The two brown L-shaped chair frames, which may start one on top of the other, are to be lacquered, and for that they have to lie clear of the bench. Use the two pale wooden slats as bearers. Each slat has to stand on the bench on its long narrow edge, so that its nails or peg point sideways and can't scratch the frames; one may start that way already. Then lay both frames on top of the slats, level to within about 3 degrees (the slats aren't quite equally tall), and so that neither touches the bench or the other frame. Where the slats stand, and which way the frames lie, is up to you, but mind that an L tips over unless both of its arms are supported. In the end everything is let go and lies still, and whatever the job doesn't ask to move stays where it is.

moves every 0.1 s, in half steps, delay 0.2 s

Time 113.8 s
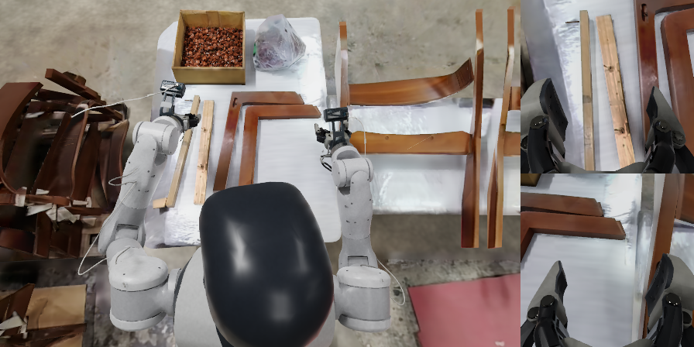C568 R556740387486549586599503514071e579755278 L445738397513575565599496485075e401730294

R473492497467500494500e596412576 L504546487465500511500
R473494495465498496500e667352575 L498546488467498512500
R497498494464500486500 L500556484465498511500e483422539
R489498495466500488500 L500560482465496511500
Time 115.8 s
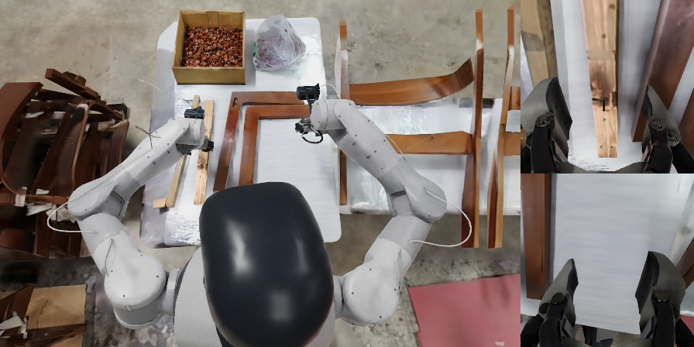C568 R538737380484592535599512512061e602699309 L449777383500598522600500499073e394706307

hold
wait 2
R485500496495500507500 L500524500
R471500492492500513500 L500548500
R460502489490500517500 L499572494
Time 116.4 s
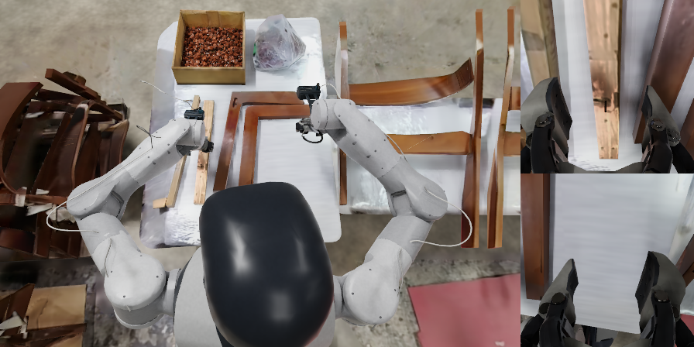C568 R538736380484592535598513511061e602699310 L449777383500597523600500499073e394706307

R456504487490500517500e495492505 L499578496
R466502490492500515500e498484502 L498564496
R468500490492500513500 L497540494
R456502485488500520500 L499524496
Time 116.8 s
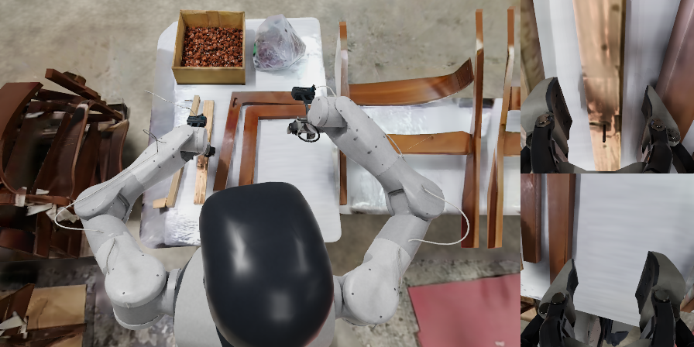C568 R530736378471592528596527510061e600700311 L449791383500597523600500499073e396711306

R445502483487498524500 L500514498498500500460
R445504483487498524500e491506505 L500508498498500500460
R445504483487498522500e491504505 L500474498498498500460
R452504484488498520500 L500444498500500500460
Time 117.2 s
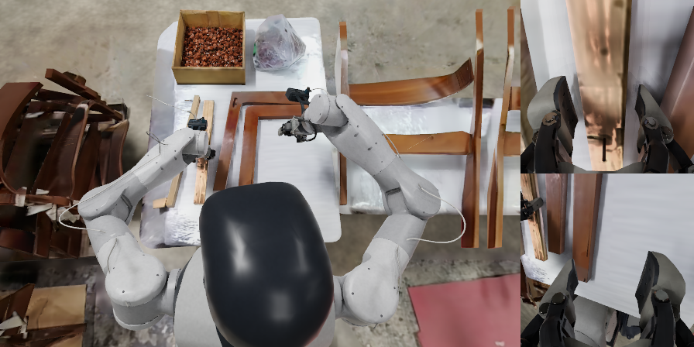C568 R521736375459589521591541508061e599701311 L449794383500597523600500500052e397712306

R452502486490496519500 L508426497501500496460
R456504487490496519500 L515424492503498492460
R462504489492498517500 L517432492503500492490
R466504488492498515500e494508501 L527444478502500484490
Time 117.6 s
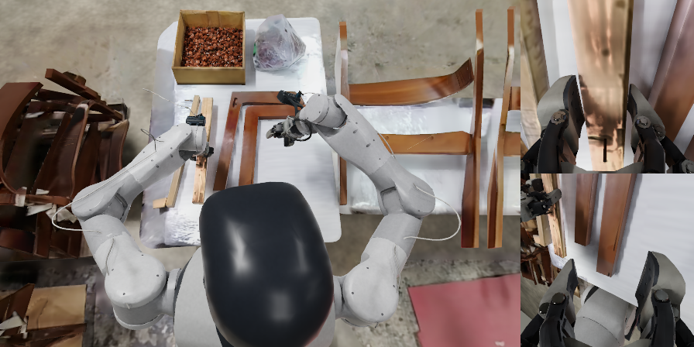C568 R511735371444582512583556506061e597704312 L450782381502598521600498501044e394709305

R462502487492496515500e494506503 L540452465501496476490
R466504490494496513500 L539458461501496476490
R464502488494496515500 L541460458501498474490
R462502487492496517500 L543460458502498471490
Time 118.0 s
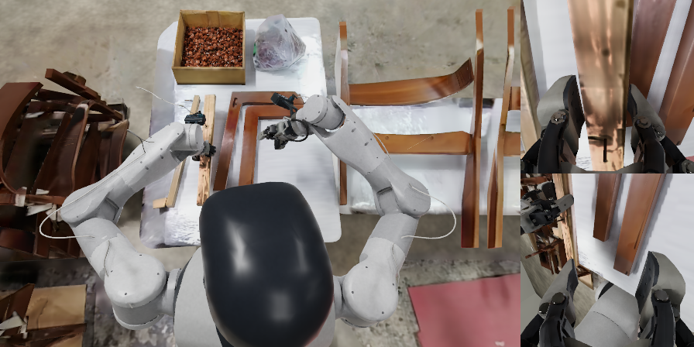C568 R504735369435576506576564505061e595707313 L458772374515597521599484503044e389708302

R462502487492496517500 L539466459503496475490
R462504489492498517500 L539466459501496476490
R462504489494496517500 L541464456501498474490
R466504488494496515500 L538466463503498475490
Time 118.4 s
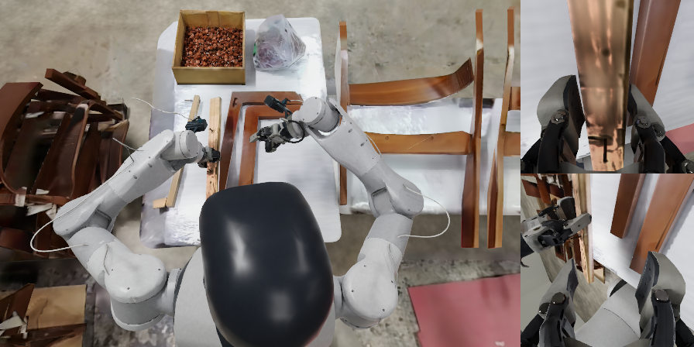C568 R497735367427568501568573503061e592711313 L467764365533592522594465505044e385711295

R479502493495498509500 L521478477502498486490
R483502494497498506500 L518482480501498490490
R481500494497498508500 L520480481502498488490
R481502494497498508500 L520482481502498488490
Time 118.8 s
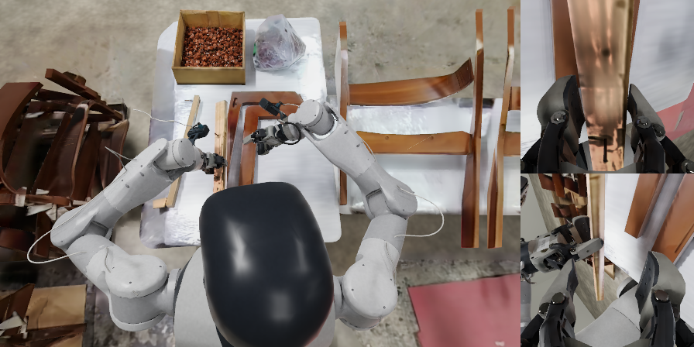C568 R493736366422563498563578502061e590714313 L473759360543587523589455506044e383714290

R485502496497498506500 L514486484501498490490
R487500496499498506500 L510488487501498492490e493498491
R489500495 L509490491501498494490e493496493
R489500495499500504500 L507492491501500496490
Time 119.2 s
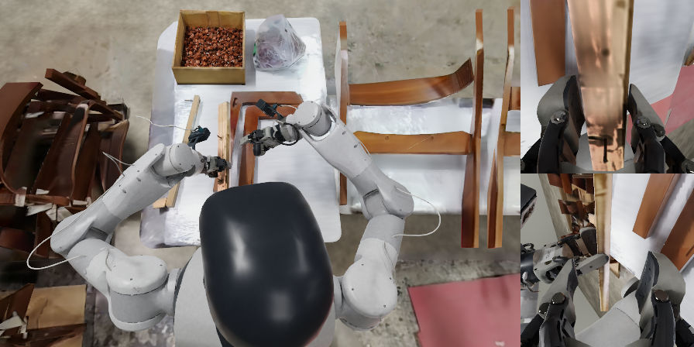C568 R490736365419558496558581502061e589716313 L477755356550583525584447507044e383716287

R489500495497498504500 L509492491499500494490
R489502495 L509490493501500494490
R492502497499498504500 L507490493
R494500497 L505494495
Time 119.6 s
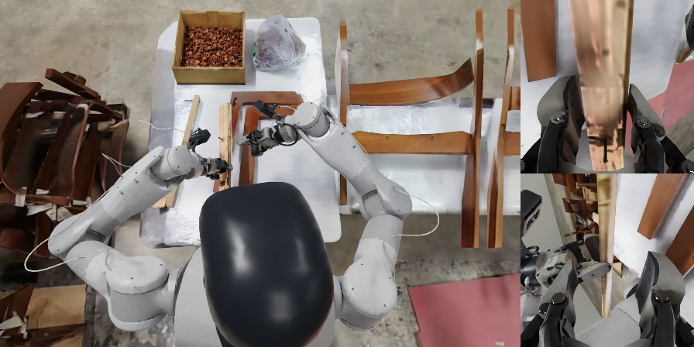C568 R489736364418557495557582501061e588717313 L479754355552582525583445507044e382716286

hold
hold
hold
hold
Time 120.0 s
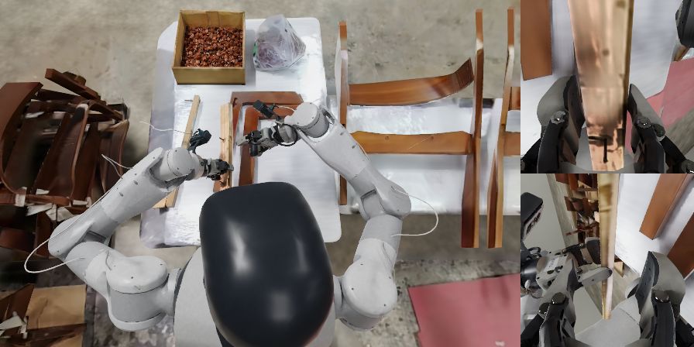C568 R488736364417556494556583501061e588717313 L480753354553581525582444506044e382716285

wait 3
R481514496500502498500
R463526493
R450534488
R448538490499500496500
R453538494
R457534495
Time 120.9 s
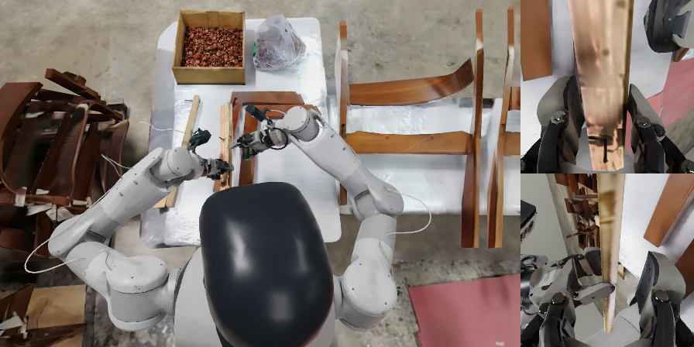C568 R479741363418556495556583501061e583720314 L480753354553581525582444506044e382716285

R478522499498500500460
R494510499500500500460
R502504502500500498460
R502502500500500500472
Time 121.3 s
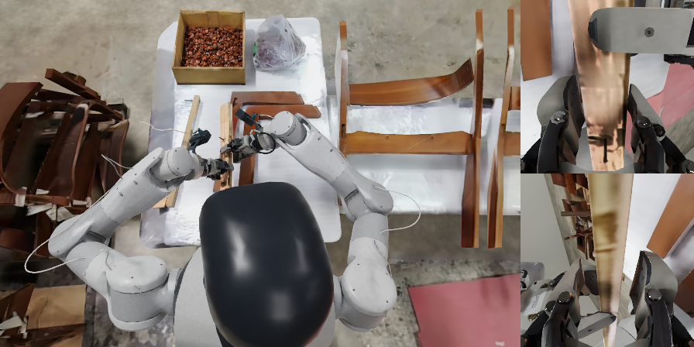C568 R473745362418557495557582500029e578722315 L480753354553581525582444506044e382716285

R502500500500500500480
R502500500500500500480
R502500500500500500480
L500500500500500498529
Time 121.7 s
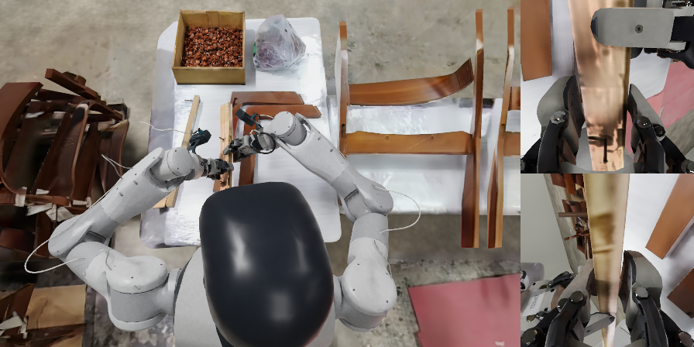C568 R473746362418557495557582500022e578722315 L480753354553581525582444506044e382716285

L500500500500500498529
L498500500500498500525e492486503
L498502498498500500507e492484503
L483478490
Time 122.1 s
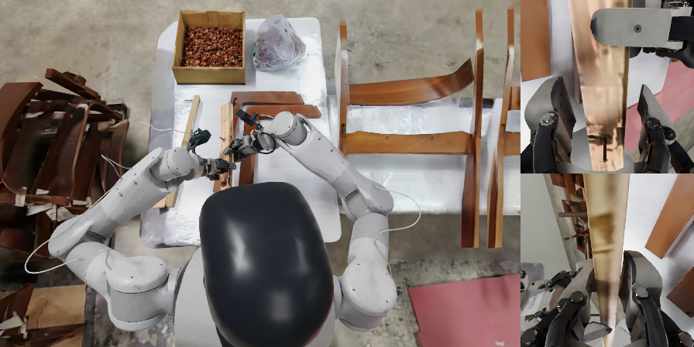C568 R473746362418557495557582500022e578722315 L480753354554580526582442507071e381715285

L468454484
R512506500501498492490 L460440483
R527512503502496486490 L461440481
R533512508502494484490 L461440481
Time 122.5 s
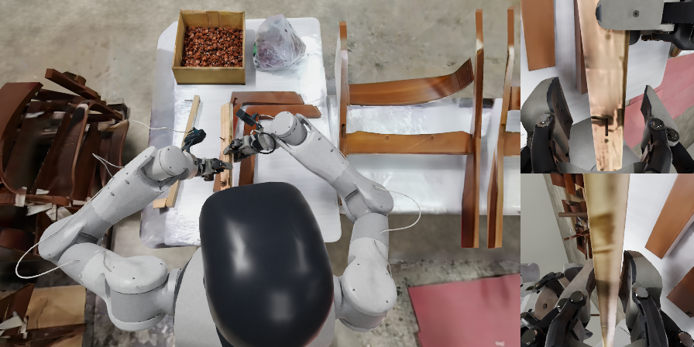C568 R474747362419558494558581500022e579721315 L475746351554581524582443507071e378710283

R521508507501498490490 L476464489
R535514508504496483490e503486506 L485496506501500504479e490470497
R558526509504492471490 L487514512497502506479e495474509
R546518510503494477490 L486510514499500504487
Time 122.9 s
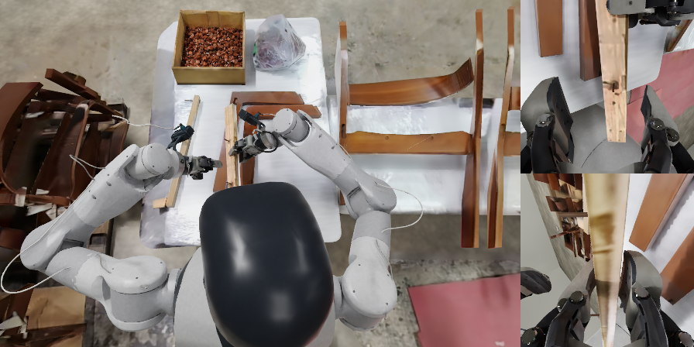C568 R479749362425565492565576503022e579718316 L470738349554581525582444506068e374705279

R548518512503494477490 L484512516497502506500
R562526508504492471490 L479520523495506509500
R548518512505496477490 L484516520497504506500
R548518510505494477490 L483516522495502507500
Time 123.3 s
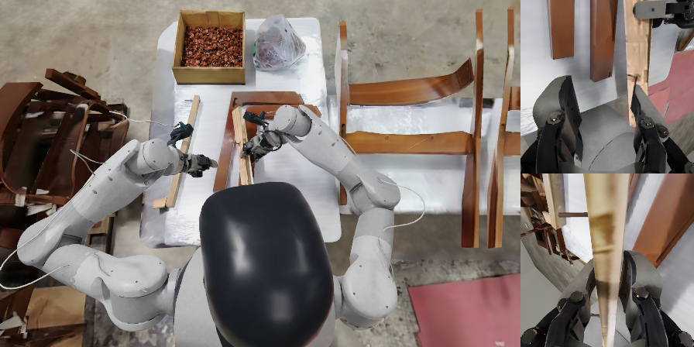C568 R491755363441580489579560510022e580712318 L466742352549584521586449504051e374702282

R560526509506490471490 L479518525495504509500
R547520508505494477490 L483514522497502506500
R550518510505494477490e505460505 L484516520495504507500
R562526510508492471490e505454507 L479520525495506509500
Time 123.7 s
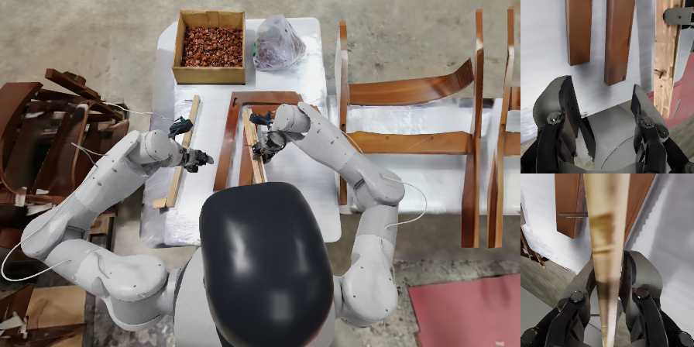C568 R500759364455589489587546516022e581706319 L461746356544588518589454503051e375701286

R552520512507494475490 L482514520497502506500
R550520510507494477490 L484514520497502506500e504480518
R560524510508492471490 L481518525495504509500e507476523
R547518506507494477490 L480514521497502506500
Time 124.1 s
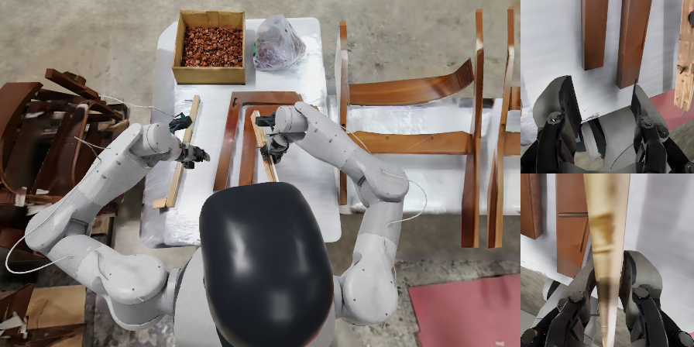C568 R510764366472596492593529522022e582700320 L458750360540591514592460501051e377700290

R545522506507492479490e500468502 L482514520497502506500
R555532507509490475490e499466504 L479518525495504509500
R552528510509494475490 L483514522497502506500
R529540506506496485490 L481516525497502508500
